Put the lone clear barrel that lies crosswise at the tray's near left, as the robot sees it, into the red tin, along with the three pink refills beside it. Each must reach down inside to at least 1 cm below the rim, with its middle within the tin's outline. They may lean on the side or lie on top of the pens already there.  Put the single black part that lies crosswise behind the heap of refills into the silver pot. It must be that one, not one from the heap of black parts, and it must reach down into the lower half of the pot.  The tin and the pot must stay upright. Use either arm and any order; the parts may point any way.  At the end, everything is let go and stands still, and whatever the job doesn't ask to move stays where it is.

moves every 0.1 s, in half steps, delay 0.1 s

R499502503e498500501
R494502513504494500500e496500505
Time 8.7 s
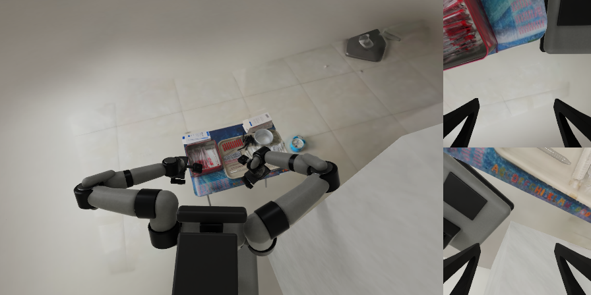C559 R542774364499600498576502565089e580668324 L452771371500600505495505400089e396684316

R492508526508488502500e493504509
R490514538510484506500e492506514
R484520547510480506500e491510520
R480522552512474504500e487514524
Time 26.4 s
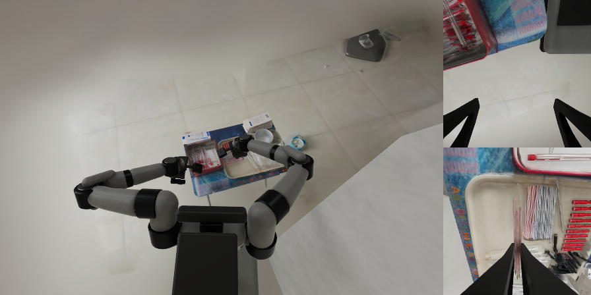C559 R523782403501600501469500595007e570687342 L452771371500600505495505400089e396684316

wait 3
R489502504e494504506
R461508516502500499500e473518521
R421514531503500498500e444534538
R378518533503500498500e418548549
R354516524502502499500e399554549
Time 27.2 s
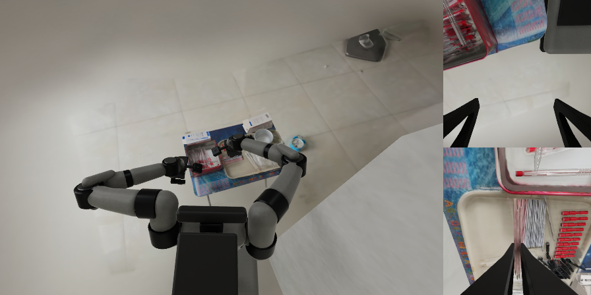C559 R514784406502600501471499596007e563691346 L452771371500600505495505400089e396684316

R341512511499504503500e393552538
R349504501499504503500e397544526
R378500494499504503500e414532516
R419498493500502504500e444518508
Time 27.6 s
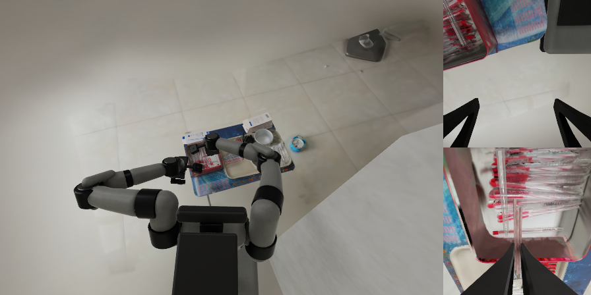C559 R485785408501600500475500597007e545700353 L452771371500600505495505400089e396684316

R464500498e476508503
R500502507
R507502508
R504500507
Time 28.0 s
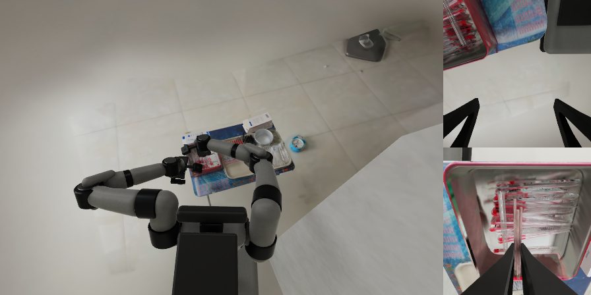C559 R478785406499600499475500597007e539702354 L452771371500600505495505400089e396684316

R502500508
R501500506
R501500506
hold
hold
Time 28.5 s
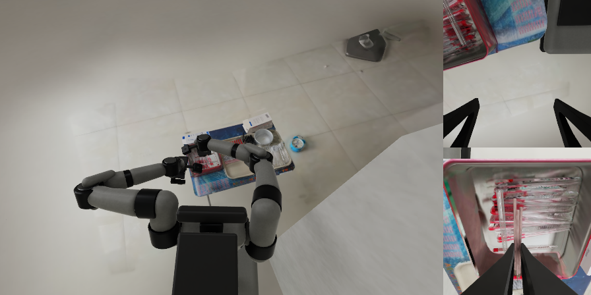C559 R478785407500600500475500597007e539702354 L452771371500600505495505400089e396684316

R500512500
R500524500
R499532498
R495532499
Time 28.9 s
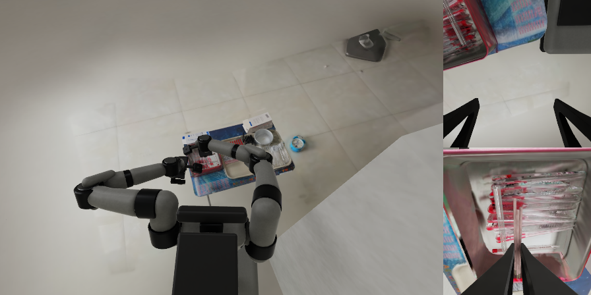C559 R480788407500600500477500597007e539703353 L452771371500600505495505400089e396684316

R492530498
R493530497
R495530499
R495528499
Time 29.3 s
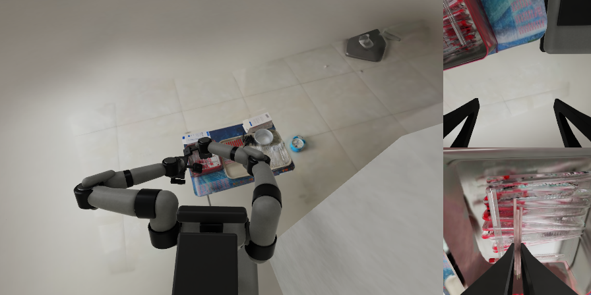C559 R479794408500600500477500597007e537707353 L452771371500600505495505400089e396684316

R495516499500498500512
R493506497500498500511
R495500499500498500507
R496500498
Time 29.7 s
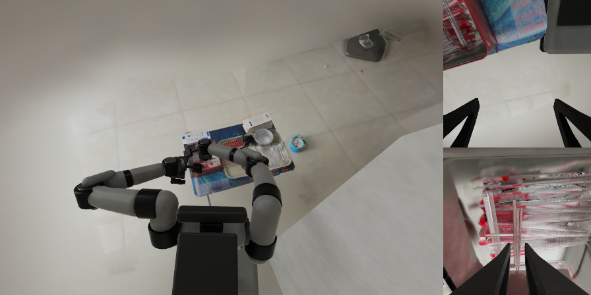C559 R479797407500600499477501597017e536709353 L452771371500600505495505400089e396684316

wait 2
R497490499
R497480499
R505454501
R513426506
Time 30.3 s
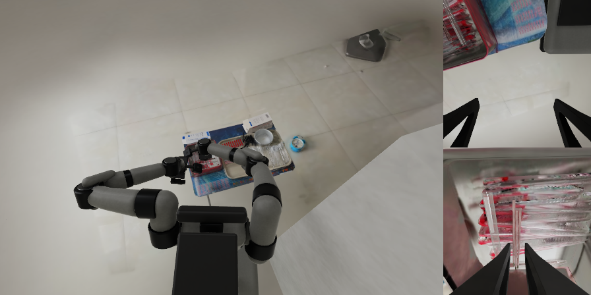C559 R479795408500600500476500597017e537707353 L452771371500600505495505400089e396684316

R555422523
R589430533
R604438538
R599440537
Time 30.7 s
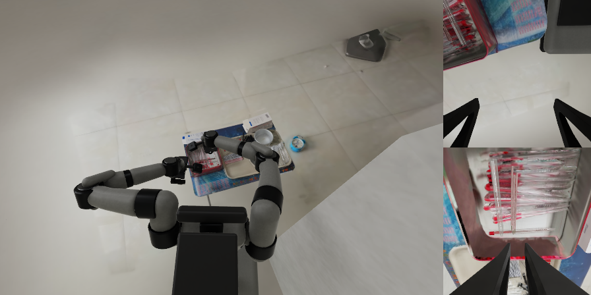C559 R490781412501600501476500597017e545698353 L452771371500600505495505400089e396684316

R552462518
R515482505
R489496493
R490500492
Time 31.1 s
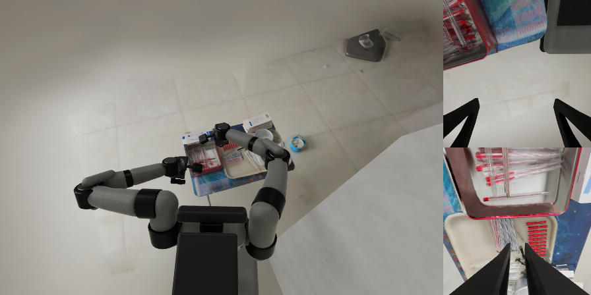C559 R501775417502600502478499597017e552693351 L452771371500600505495505400089e396684316

R493500492
R493500492
R495500496
hold
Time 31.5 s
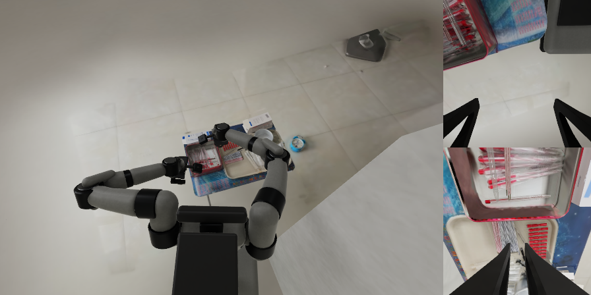C559 R500775416501600501477499597017e552693351 L452771371500600505495505400089e396684316

hold
R503502505501498502500e504504500
R513512522503496505500e511516498
R536528544508492505500e517532497
R567548558511492503500e525546495
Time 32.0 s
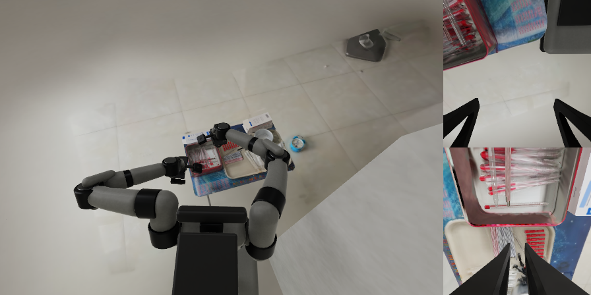C559 R498775417497600501472498596017e553695351 L452771371500600505495505400089e396684316

R596568555507492500500e532556490
R606582541506490499500e531560486
R608590522502490496500e529558485
R605590505499492494500e525554483
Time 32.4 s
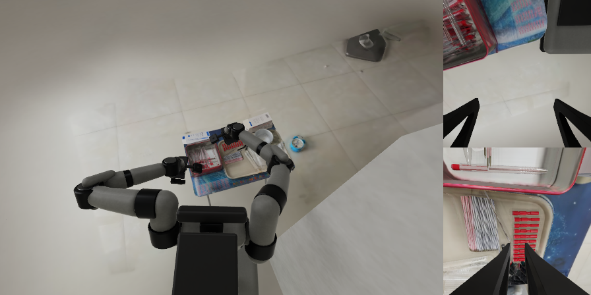C559 R514787427495600506464493593017e558705350 L452771371500600505495505400089e396684316

R590576495499494494500e520542486
R559552493498496497500e513526490
R530522499e504510495
R513504502
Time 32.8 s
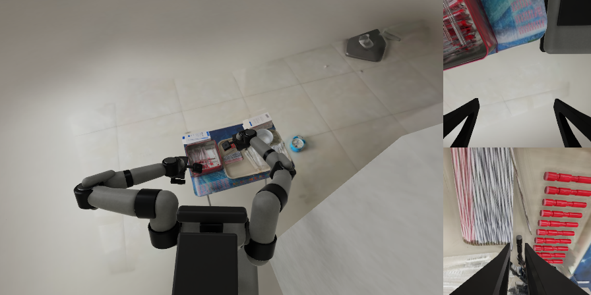C559 R528801426497600503460496592017e562713347 L452771371500600505495505400089e396684316

R506496506
R506496506
R506496506
R507496508
R504498507
R502498503
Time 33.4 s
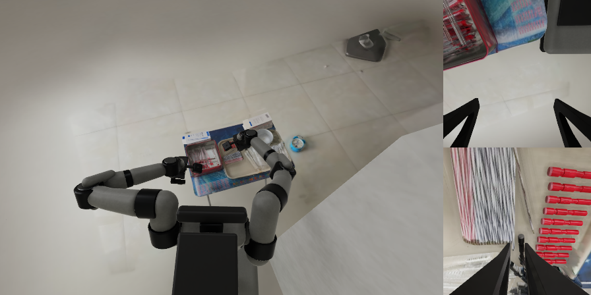C559 R529801426497600503461496592017e562713347 L452771371500600505495505400089e396684316

hold
hold
R503506510
R504512519502502499500
R498516513
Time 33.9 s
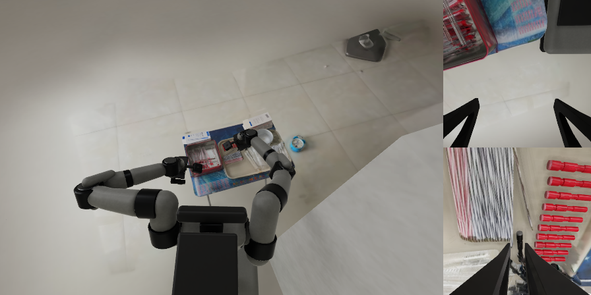C559 R530801428498600504461495592017e561713347 L452771371500600505495505400089e396684316

R489518502
R492518495
R497516495
R499514494497500499488
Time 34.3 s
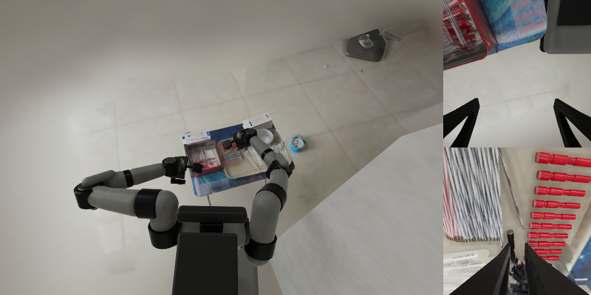C559 R530802430498600506461494592017e558714348 L452771371500600505495505400089e396684316

R499514491496500500488
R499514491
R499512491
R498512489
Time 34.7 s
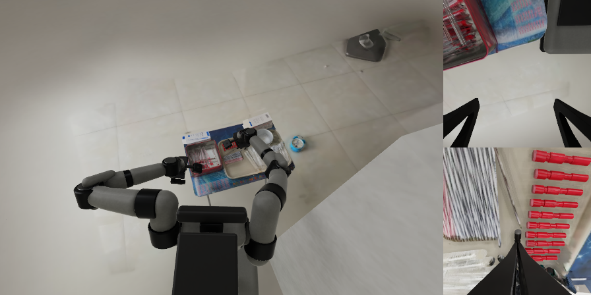C559 R530802431498600506461494592001e557714349 L452771371500600505495505400089e396684316

R498512489
R493508488
R485504486
R483498482
R481490483
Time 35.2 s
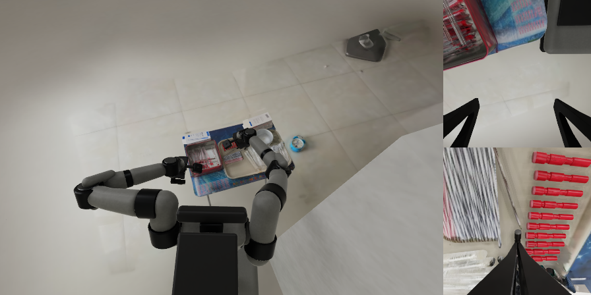C559 R529802430499600506461494592001e558714349 L452771371500600505495505400089e396684316

R488448488
R498406497
R523388514
R535394523
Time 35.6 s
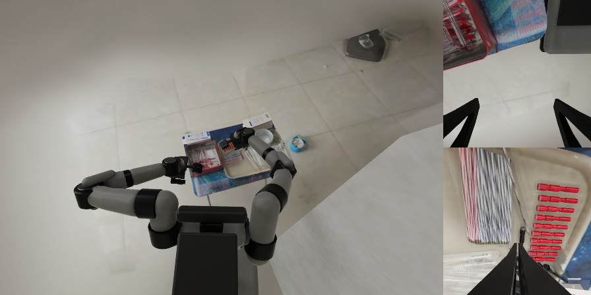C559 R526793426498600503460496591001e562710347 L452771371500600505495505400089e396684316

R525442511
R509478504
R498496497
R495496496
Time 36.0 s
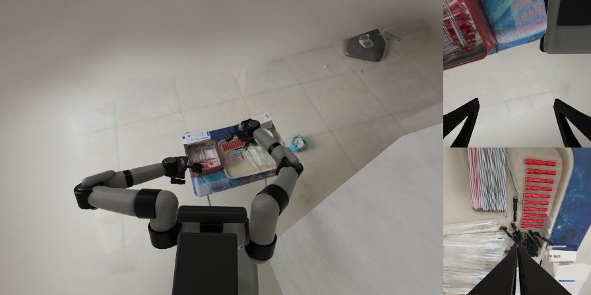C559 R531782430499600506461494592001e566704347 L452771371500600505495505400089e396684316

R496496498
R495496496
R497496499
R497498499
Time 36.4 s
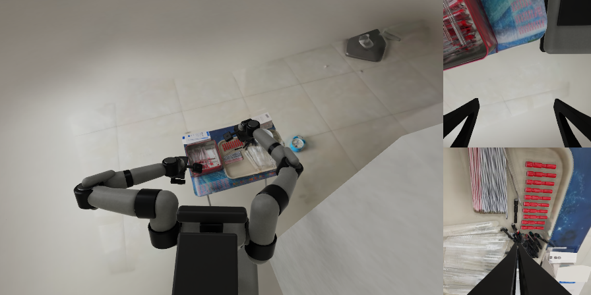C559 R530782429498600505461495592001e566704347 L452771371500600505495505400089e396684316

hold
hold
R498510501500502500512
R497524499500502500512
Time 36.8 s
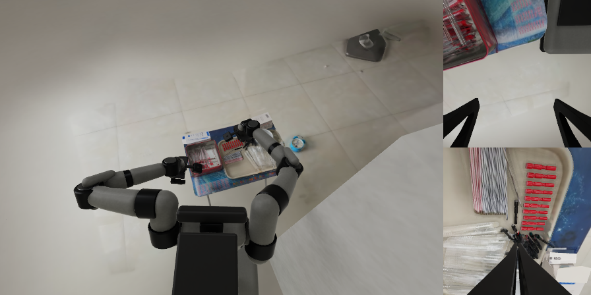C559 R530782429498600505461495592003e566704347 L452771371500600505495505400089e396684316

R493530500502500499508
R496534498
R500532500
R499526503
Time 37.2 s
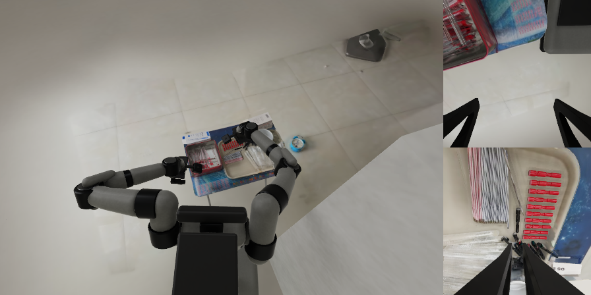C559 R528787428498600504461496592013e564706347 L452771371500600505495505400089e396684316

R499524503503502501500
R497522502
R499520503
R500518504
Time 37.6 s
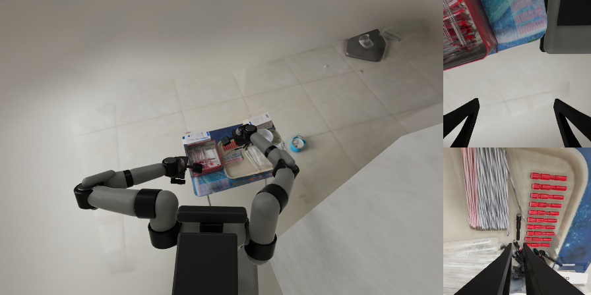C559 R527791427497600504461496592013e563708347 L452771371500600505495505400089e396684316

R500516504
R500514504
R500512504
R500512504
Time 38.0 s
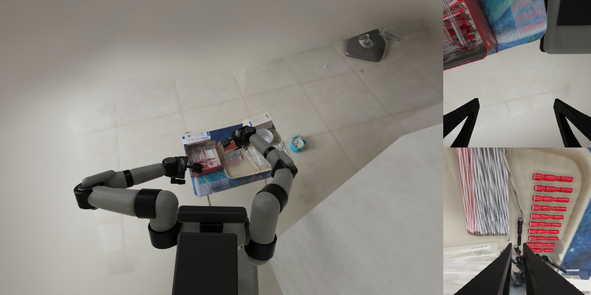C559 R527795427498600504462496592013e562710347 L452771371500600505495505400089e396684316

R500510504
R500510504
R501510506
R500510507
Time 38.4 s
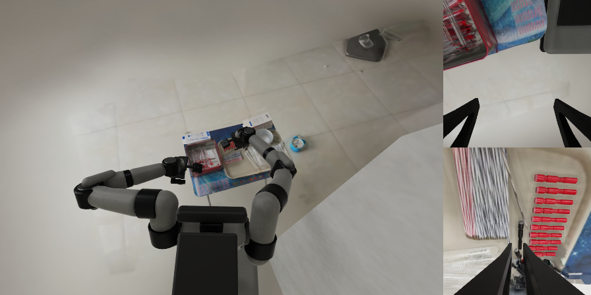C559 R527796427498600504462496592013e562711347 L452771371500600505495505400089e396684316

R499510505502502499500
R499508505
R500508504
R503510505
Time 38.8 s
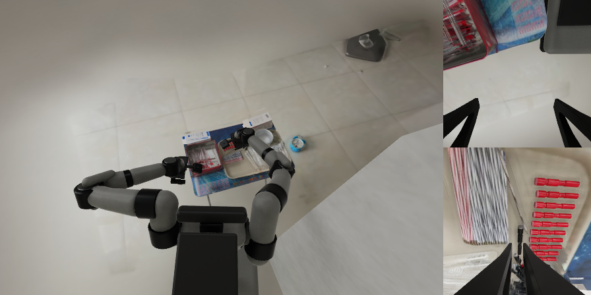C559 R526798427498600503462496592013e560712348 L452771371500600505495505400089e396684316

R503510505
R500510504
R501504506
R501502506
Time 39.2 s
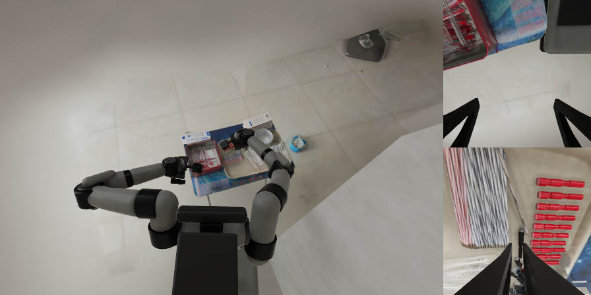C559 R526800427498600503463496593013e560713348 L452771371500600505495505400089e396684316

R502500508
R503500505
R503500505
R503500505
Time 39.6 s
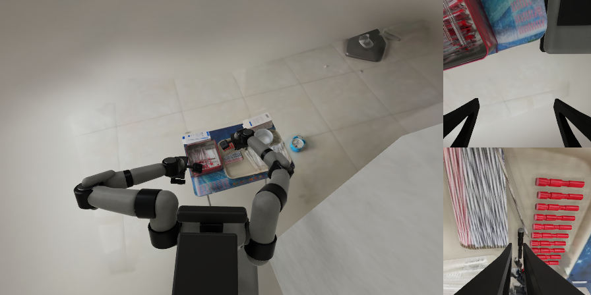C559 R526800427498600503463496593013e560713348 L452771371500600505495505400089e396684316

R502500503
hold
hold
R499504503
R498510504
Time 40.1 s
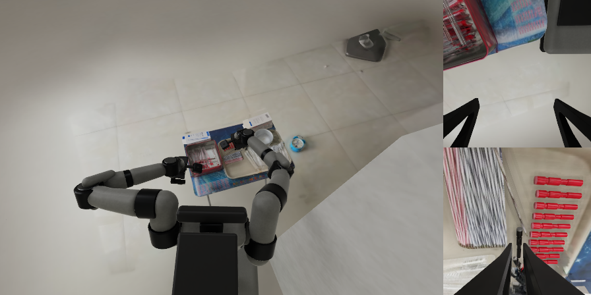C559 R526800427498600504463495593013e559713348 L452771371500600505495505400089e396684316

R497516502
R495516499
R495518499
R497516499
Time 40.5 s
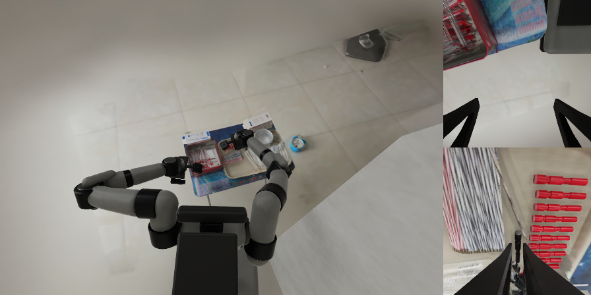C559 R526803428499600505463495593013e558714348 L452771371500600505495505400089e396684316

R497514499
R497508499
R497508495498498501492
R499508494498498501492
